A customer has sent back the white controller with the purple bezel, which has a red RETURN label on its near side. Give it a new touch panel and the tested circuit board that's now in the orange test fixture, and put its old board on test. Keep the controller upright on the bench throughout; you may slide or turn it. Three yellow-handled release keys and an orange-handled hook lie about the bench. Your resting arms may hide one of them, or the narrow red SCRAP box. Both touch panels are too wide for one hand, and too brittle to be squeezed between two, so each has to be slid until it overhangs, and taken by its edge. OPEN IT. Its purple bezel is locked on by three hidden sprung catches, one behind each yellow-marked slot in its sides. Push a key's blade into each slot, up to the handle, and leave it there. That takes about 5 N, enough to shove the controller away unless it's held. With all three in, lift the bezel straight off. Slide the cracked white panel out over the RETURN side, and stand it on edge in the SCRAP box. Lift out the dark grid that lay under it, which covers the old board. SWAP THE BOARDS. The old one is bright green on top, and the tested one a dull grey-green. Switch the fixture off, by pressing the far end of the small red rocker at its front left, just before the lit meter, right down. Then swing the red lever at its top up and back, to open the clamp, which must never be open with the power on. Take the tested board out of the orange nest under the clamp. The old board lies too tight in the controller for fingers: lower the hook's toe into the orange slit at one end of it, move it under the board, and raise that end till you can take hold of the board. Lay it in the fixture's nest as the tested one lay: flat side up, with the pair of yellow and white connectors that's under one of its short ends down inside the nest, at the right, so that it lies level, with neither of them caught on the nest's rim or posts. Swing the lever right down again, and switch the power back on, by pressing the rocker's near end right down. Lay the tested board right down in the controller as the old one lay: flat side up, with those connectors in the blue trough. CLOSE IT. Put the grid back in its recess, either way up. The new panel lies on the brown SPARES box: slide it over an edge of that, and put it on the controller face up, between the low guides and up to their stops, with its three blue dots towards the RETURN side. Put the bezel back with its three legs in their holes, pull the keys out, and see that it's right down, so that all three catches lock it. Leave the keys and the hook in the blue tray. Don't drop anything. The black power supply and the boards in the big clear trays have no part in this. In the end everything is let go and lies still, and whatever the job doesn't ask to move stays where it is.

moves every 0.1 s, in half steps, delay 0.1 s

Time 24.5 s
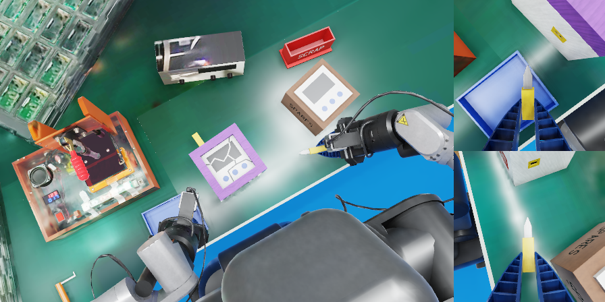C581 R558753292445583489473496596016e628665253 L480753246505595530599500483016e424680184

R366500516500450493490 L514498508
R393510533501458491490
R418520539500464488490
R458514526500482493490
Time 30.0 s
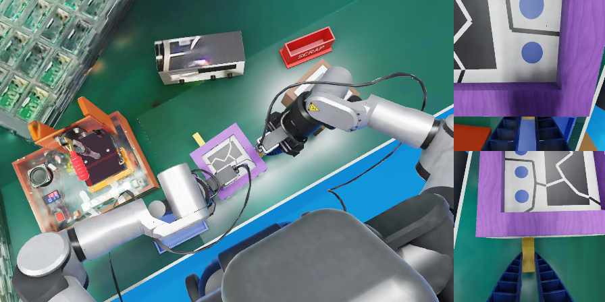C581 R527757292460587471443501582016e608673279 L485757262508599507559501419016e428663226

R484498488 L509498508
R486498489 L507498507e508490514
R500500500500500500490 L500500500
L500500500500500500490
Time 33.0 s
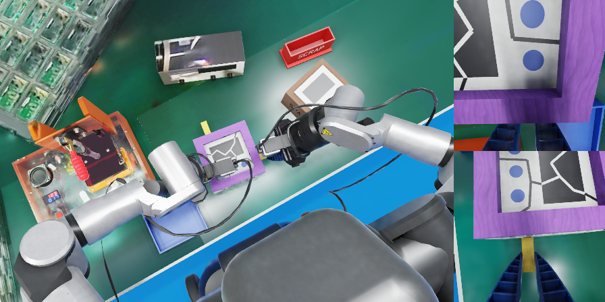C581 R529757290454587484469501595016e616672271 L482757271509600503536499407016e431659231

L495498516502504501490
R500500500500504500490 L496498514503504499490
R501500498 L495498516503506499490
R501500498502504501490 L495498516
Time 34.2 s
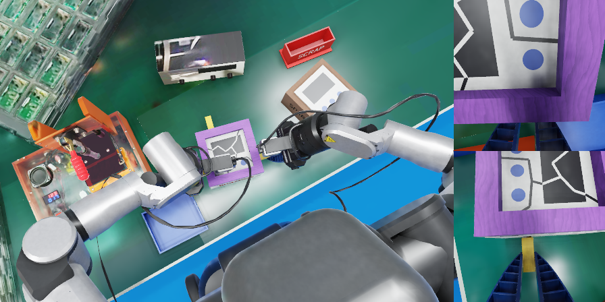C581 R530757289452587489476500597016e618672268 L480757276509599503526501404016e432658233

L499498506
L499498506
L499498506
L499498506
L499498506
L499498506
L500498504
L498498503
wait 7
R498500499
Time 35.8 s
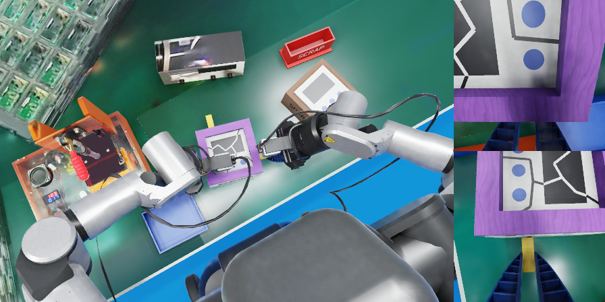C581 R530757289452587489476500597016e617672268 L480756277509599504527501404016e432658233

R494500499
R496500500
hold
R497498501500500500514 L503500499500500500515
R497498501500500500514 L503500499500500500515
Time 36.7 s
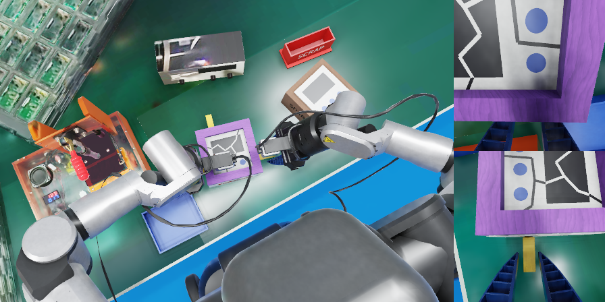C581 R530756289454588488477501597029e619671268 L480755277509600504527501404029e429656230

R496426491524476510500 L490432463509498477494
R500402474546454516500 L478406428518494455494
R502400466552442518506 L441426405507492458490
R499404471552438518506 L422450401498496466493e427460343
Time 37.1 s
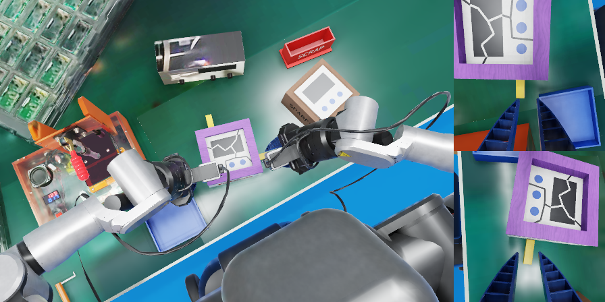C581 R530739285447585497452473583031e626660268 L475738266533594512529503404021e415648214

R498418492546434516507 L392478420493500484490e457468378
R493430507543428517500 L376498431489504498493
R493456545538426511505 L367506445491506506493
R495476570531424503500 L363506452495506511495
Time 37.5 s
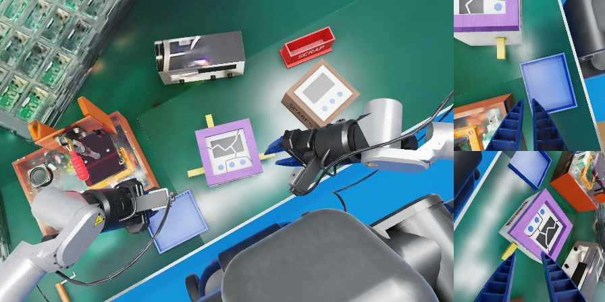C581 R529725285440579491424447538039e629646274 L451735253538592507524498403009e407641192

R487500586538428481500 L362508458500506516491
R478518582544430463500 L362508460503508518494e499490452
R447526540548454452500 L361508467509510520500e500492451
R439540496552474442500 L360510473514510523500
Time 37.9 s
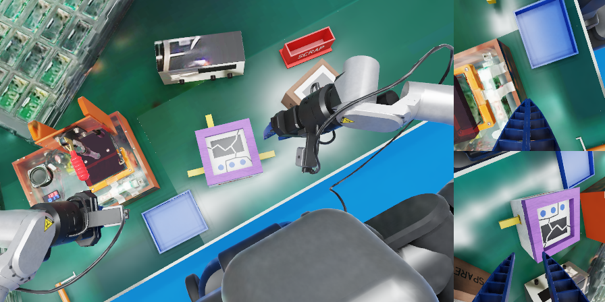C581 R528731299469595496406469489040e612650288 L422735247526596510515506401000e406636182

R431530463541478452500 L363512487527510528500
R437524461532484463500 L366512498539512533500
R465514481519490481500 L399518504538512530500
R490500505511492493500e451450531 L433520513538510526500
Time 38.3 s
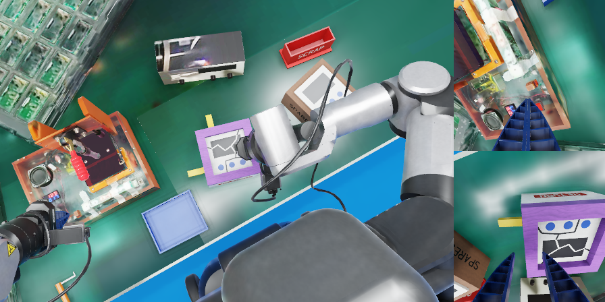C581 R518737293496599516403500476040e585658300 L395736249506594535501535406000e407633174

R497496505e486470515 L473516502520504513500
R499494506 L494512487
L502508492
L502508492
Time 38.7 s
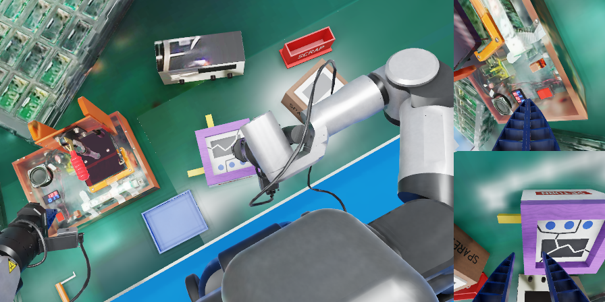C581 R518737293496598517403501475040e580654303 L391737251501590544497544410000e408633171

L502508492
L502506492
L502506492
L502508492
L502508492
L502506492
L502506492
L502506492
L502506492
L502506492
L502506492
L502506492
L501504494
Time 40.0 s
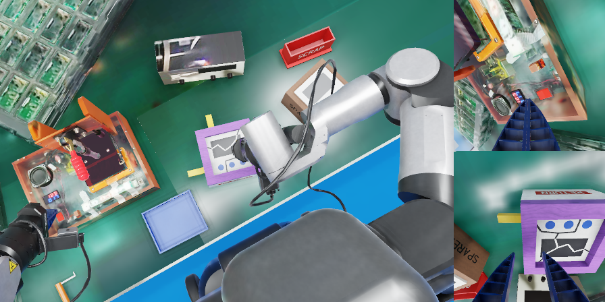C581 R518737293496598517403500475040e580654303 L392738250501590543497543410000e408633171

L502502497
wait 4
R497518501500500500495 L501516494
R497536501499502502495 L501530491497502501500
R504540498 L500530493
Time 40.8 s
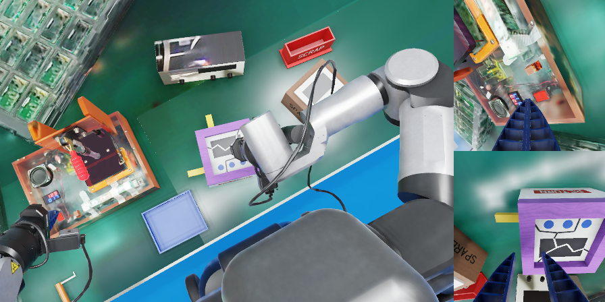C581 R517740294495598517403499476036e579654303 L392741249502591542497542409000e408634171

R507530497e483484508 L498520499
R503520499499500497494e477470514 L498516499
R505510508502498497494 L498516499
R502506504501500498466 L500514496
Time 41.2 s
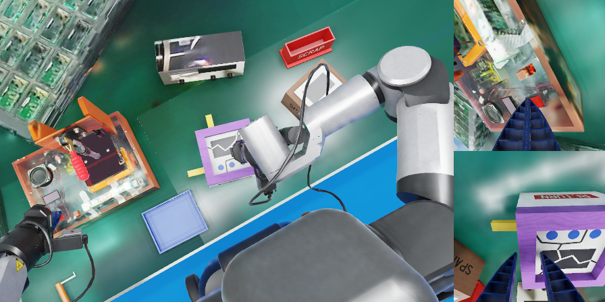C581 R518744293496599516403500476031e578652304 L392743250501590543496543410000e408637172

R500504500500500500469 L502512492
R500502500500500500478 L504510490
R500502500500500500478 L505510489
R500502500500500500478 L505510489
L505482489
L505456489
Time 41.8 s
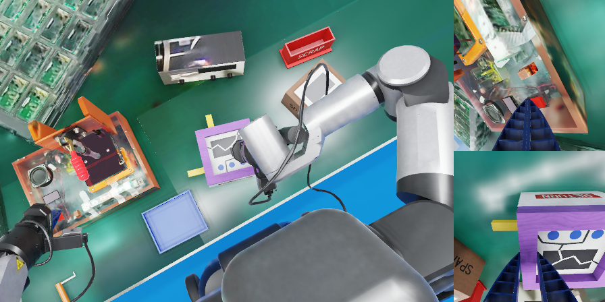C581 R518744293496599516403500476022e577652304 L392743249502591542496542409000e408636172

Re489482507 L500464500
Re489480507 L498486508
hold
hold
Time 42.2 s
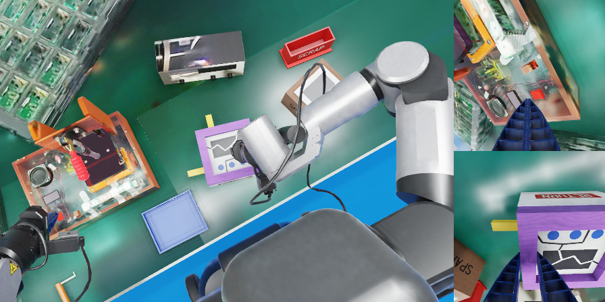C581 R518744293496599516403500476022e576650305 L392739248502591542496542409000e408633171

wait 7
R502498501
R502494501
R500480500
R500466500e488458512
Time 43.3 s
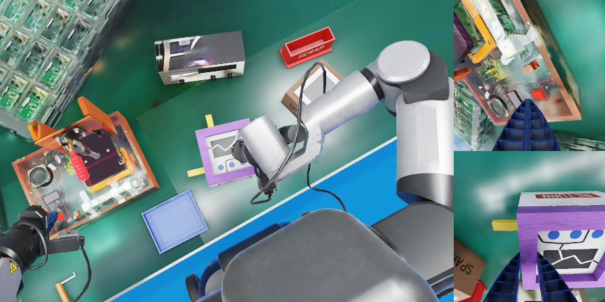C581 R518743293496599516403500476022e576647305 L392738249502591542496542409000e408633171

R497462501e487448513
R500460504
R501476503
R498492503
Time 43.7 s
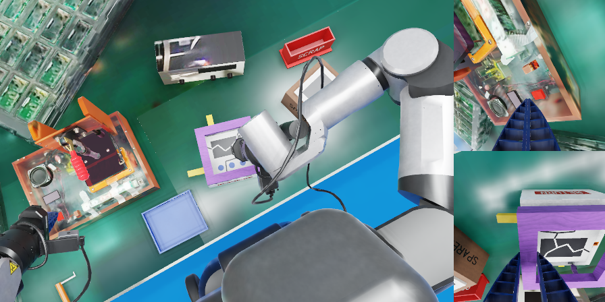C581 R518736293496599516403500476022e575641307 L392738249502591542496542409000e408633171

hold
hold
R518486516499522497490
R540474531499544495490
R559460569497554501490
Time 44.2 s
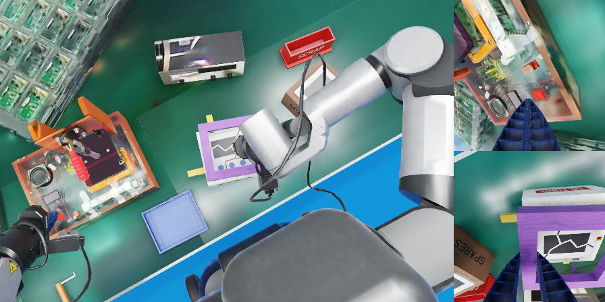C581 R522734296501599515400502492022e580638306 L392738249502591542496542409000e408633171

R572454593494558506490e590432491
R585456610493558507490e600430479
R583458614495550511490
R586466616495546511490
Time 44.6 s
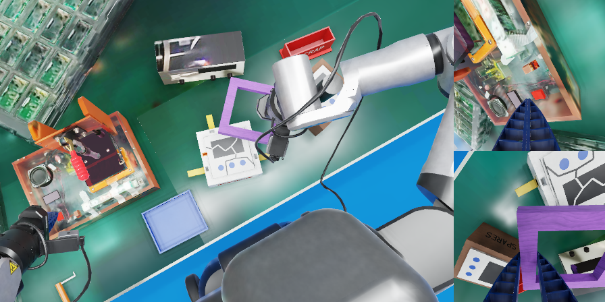C581 R537725315499600509405496530022e595628303 L392738249502591542496542409000e408633171

R590472614494544510490
R596478612494542510490
R598482612494540510490
R606492607493536507490
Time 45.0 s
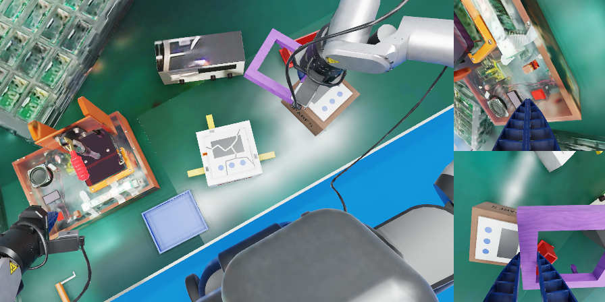C581 R556720337493600503417492556022e607623298 L392738249502591542496542409000e408633171

R609500602493534507490
R619514589495532504490
R625524576496528502490e498544503
R628544548498522496490e502548501
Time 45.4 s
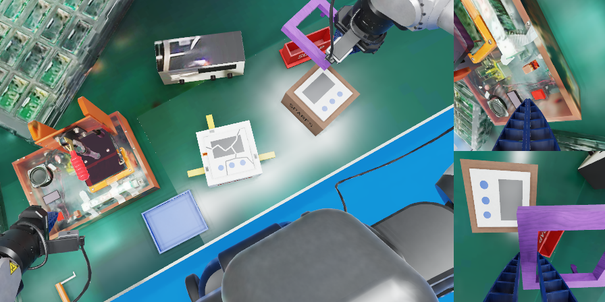C581 R579722356489599501430491571022e609626297 L392738249502591542496542409000e408633171

R628560524500518493490
R620574487501508487490
R613580464505504484490
R604586430505498480490
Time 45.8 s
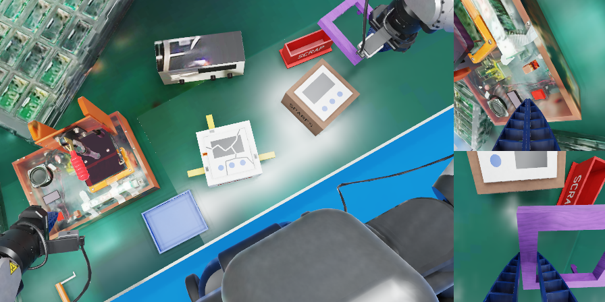C581 R603736357496600505435494576022e612632295 L392738249502591542496542409000e408633171

R595586413507494476490
R571580403505490480490
R558570404504490482490
R532560440502494489490
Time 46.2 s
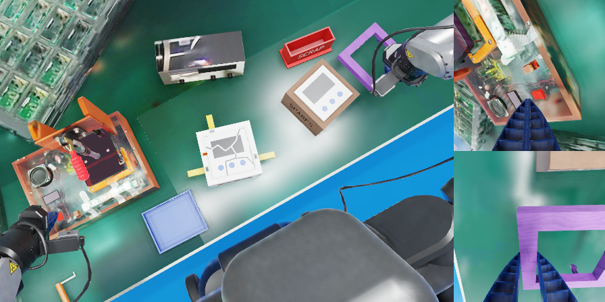C581 R619752342512598514431498573022e618632290 L392738249502591542496542409000e408633171

R509552470
R499530497
R504514498e503518495
R505506499e506512494
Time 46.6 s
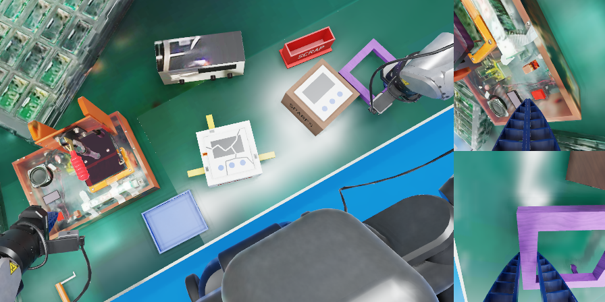C581 R620758339513598513430500572022e619635289 L392738249502591542496542409000e408633171

R502504497
hold
hold
hold
R501500498500500500516 L511490532500510488500
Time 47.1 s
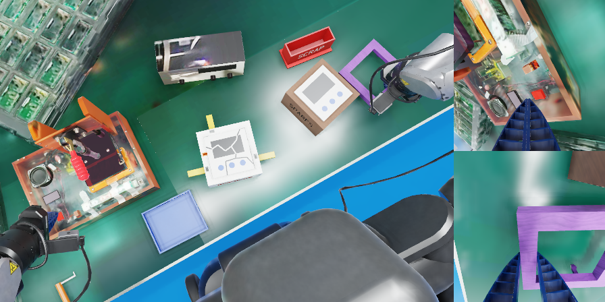C581 R620759338513598513431500572022e619636288 L392738249502591542496542409000e408634172

R501500498500500500516 L520482564499518478500
R501500498500500500513 L540444576519522465500
L561416565536528456500
R501476498 L570410538552522464500
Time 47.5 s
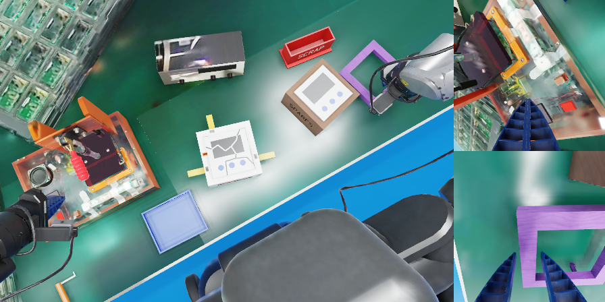C581 R620759338513598513431500572036e620635288 L401728261532581549490554416000e408640174

R500454500 L579414525566518472500
R455438512489492487500 L576420509570514484500
R406432520479484473500 L571416515572510493500
R359434527485476482500 L550424507559506499500e536562440
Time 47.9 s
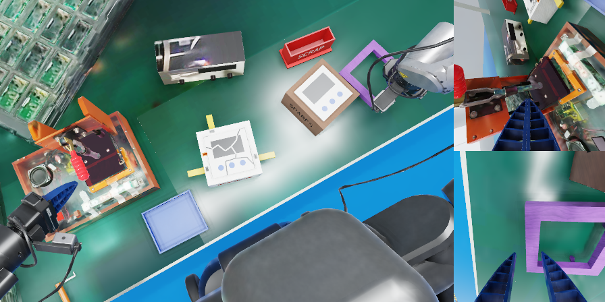C581 R614748338524597504428515568036e617632291 L417708268548542577489590458000e411647164

R359438517490474489500 L531430503546504502500e535558454
R366446498491474495500 L512460500524500503500
R363452494493472500500 L504492498507500500500
R365462483493470503500
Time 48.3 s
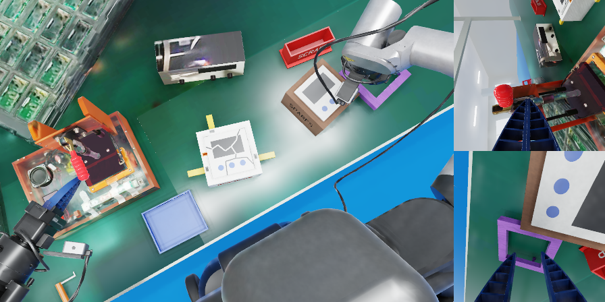C581 R587736338529596502418524553036e607633298 L421699268549525584487597478000e416654157

R362466477496468507500
R364474466499468509500
R366480463501466510500
R368488455498464511505
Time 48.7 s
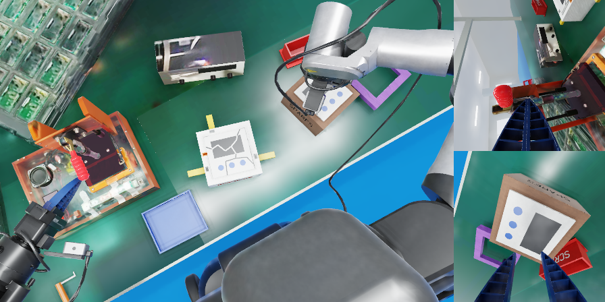C581 R560731332523597507407520532036e597635303 L421699268549525584487597478000e416655157

R369492450499466513505
R372502445499466513500
R374508442499464513500
R378516439499464513500e429506513
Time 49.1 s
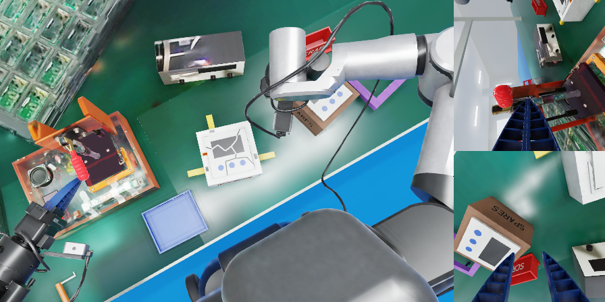C581 R533731322512599511401511508041e585638306 L421699268549525584487597478000e416655157

R380522436499466513500e424506510
R385526439494466510500
R383532438490466508500
R401528458486476503500
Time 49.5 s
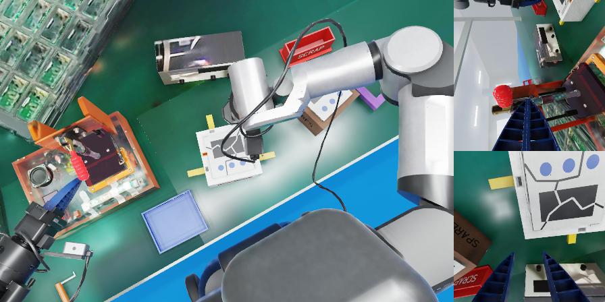C581 R509737309501600508401502483041e570642307 L421699268549525584487597478000e416655157

R418522473481482500500
R455508496488494500500
R485500502e484492500
Re495488501
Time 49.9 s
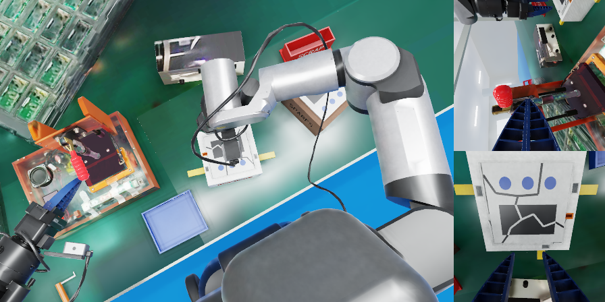C581 R498739305500600499403500476041e560645305 L421699268549525584487597478000e416655157

hold
hold
hold
R504516500 L508504517
R505532499500502500500 L520510533497500501500
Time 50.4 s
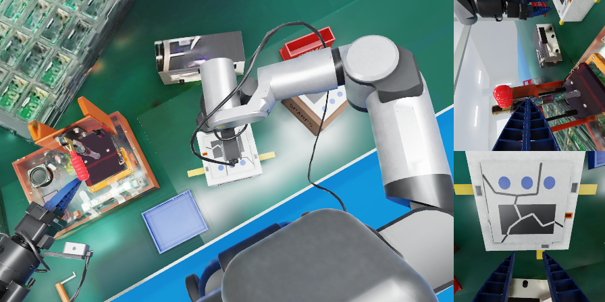C581 R498740306500600500403500476041e560645305 L422700269549526584487597478000e416656158

R506534494 L525510543
R503526495 L527508544
R501518498 L526488516
R501512498 L525468490
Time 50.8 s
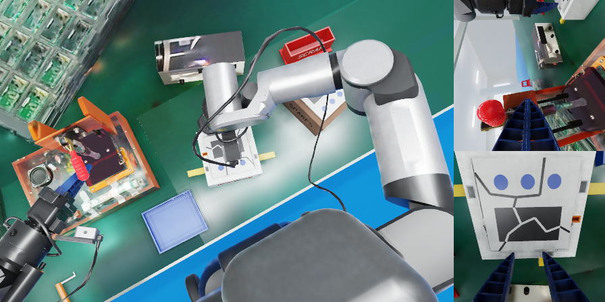C581 R499745305500600500403500477041e559647305 L426701276548527583487596477000e415656160

R502506497 L522448476
R501504494e495490501 L521434473e506460459
R503504488e496490502 L513426482e504458467
R505500484 L507424493
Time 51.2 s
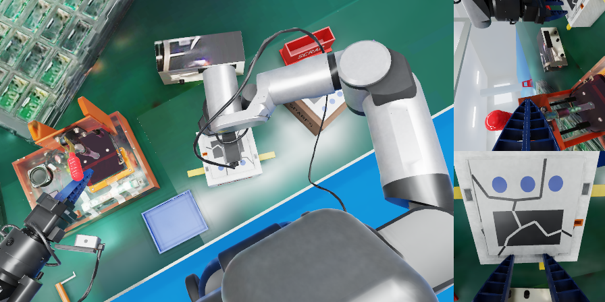C581 R499746304500600500403500477041e559647305 L429690271549527583487596476000e415649155

R507500469 L499422509
R510500457 L493426519
R513500452 L485430533
R516502451 L481434542
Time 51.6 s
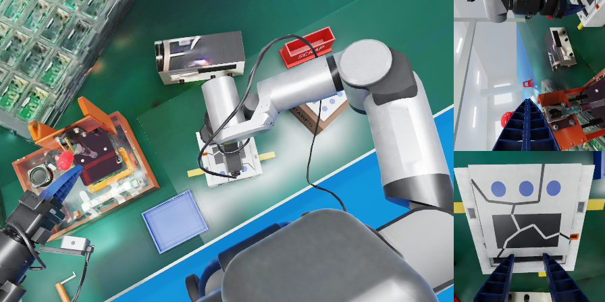C581 R500746297500600500403500477041e560647305 L428676274549527583487596476000e413641156

R512502465 L475446553e482496541
R507502476 L471454559e482510548
R504502490 L467468566
R503502495 L463480569
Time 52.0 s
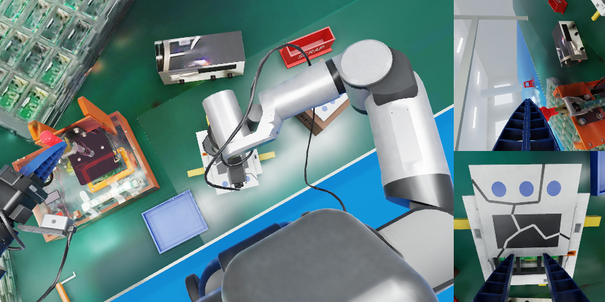C581 R502746292500600500403500477041e560647305 L423668285549527583487596476000e410641164

R502502497 L477490542
R502502497e495492501 L492492516
R502502497e495492501 L499498502
hold
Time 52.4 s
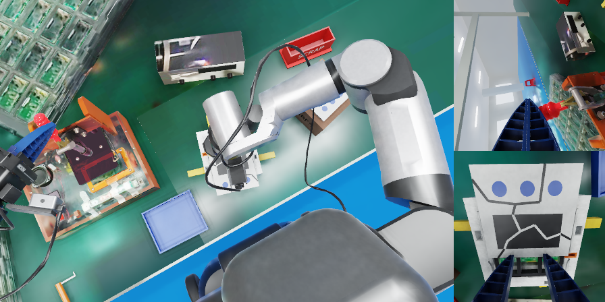C581 R502746292500600500403500477041e560646305 L420666290549526583487596477000e408643171

hold
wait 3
R499484506
R497468512
R534466533497498528500
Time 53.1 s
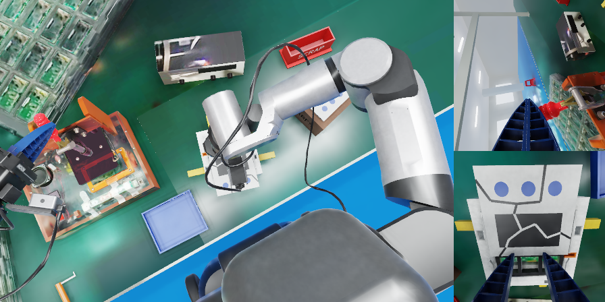C581 R502743293501600499403500477041e568643305 L420666290549526583487596477000e408643171

R575472546491496558500
R617488531488508563492
R613496510486516562492
R578502499491510534495
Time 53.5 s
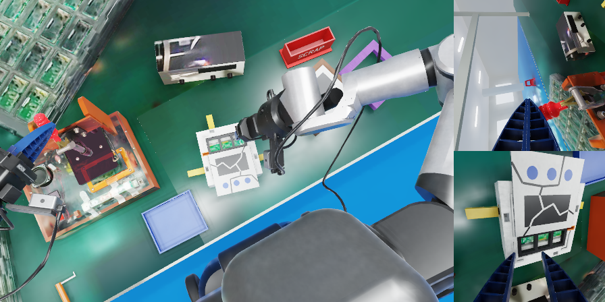C581 R516738298454589492414454479034e600637300 L420666290549526583487596477000e408643170

R578514484494520534495
R570512463494524552495
R581524463491520530500
R554528451494518525500
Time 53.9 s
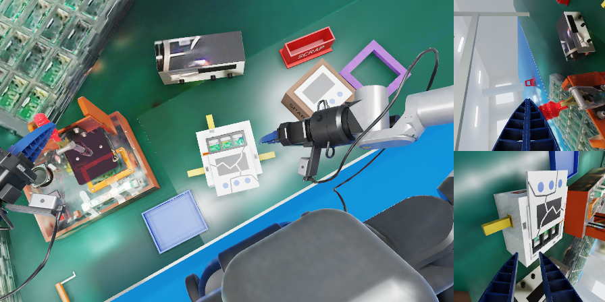C581 R530740294432573496427432493029e619637289 L420666290549526583487596477000e408643170

R520514463500514526500
R540530435495526539500
R507528415499526551500
R487544387496524549500
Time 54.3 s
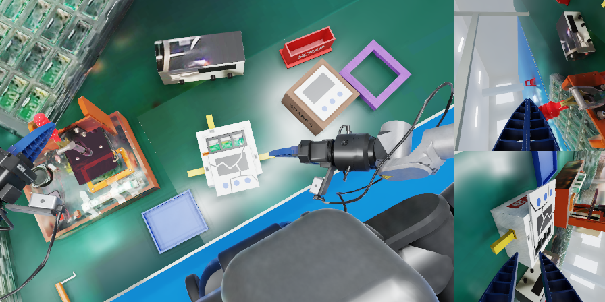C581 R532743282413548508451413500029e624649278 L420666290549526583487596477000e408643170

R461530406497516540500
R460524427499508528500
R476512467501504514500
R496510488
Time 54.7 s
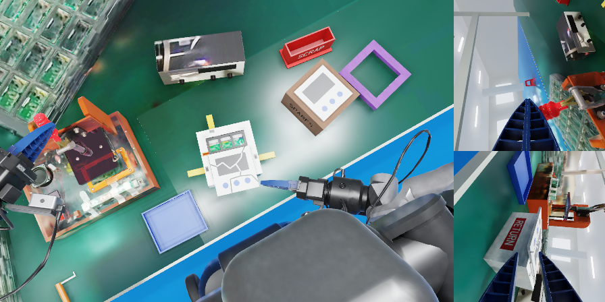C581 R524746268405527515473404504029e622668267 L420666290549526583487596477000e408643170

R504504500
hold
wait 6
R477500503
R456500506
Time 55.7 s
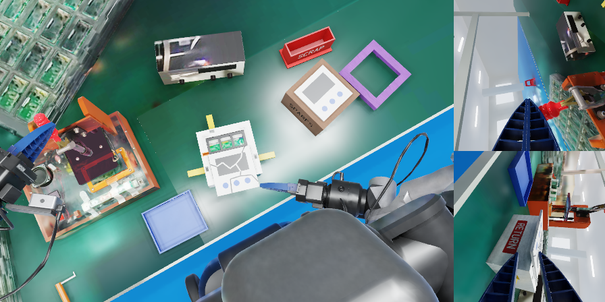C581 R524748268405529515472404504029e621669266 L420666290549526583487596477000e408643170

R454494510
R467494508
R481496505
R486496503
